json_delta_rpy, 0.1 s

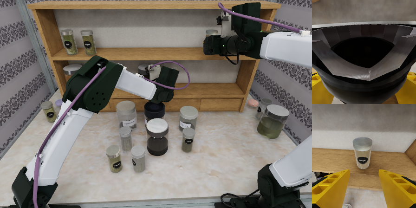R 433 -242 330, 95 5 -30, 5 -100 1, 62. L 513 19 141, 90 38 -19, 38 -92 -3, 92. Camera -229 12 530, 82 -3 -57, -4 -100 0

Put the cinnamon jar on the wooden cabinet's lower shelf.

{"right": {"grip": 0.67}, "left": {"rotation": {"roll": 0.2, "pitch": 0.0, "yaw": 0.2}, "grip": 1.00}}
